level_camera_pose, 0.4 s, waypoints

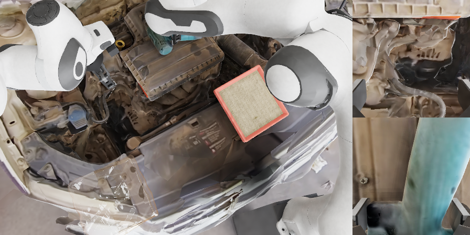R -27 770 673, 2 99 11, 48 8 -87, 70. L -224 715 465, 12 97 20, 55 10 -83, 85. Camera 896, 0 92 40, 100 0 0
R493693418502599511548508413070 L444679366512597520555510417085

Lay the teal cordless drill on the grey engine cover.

R493695418503599511548509413036 L444679366512597519555510417085
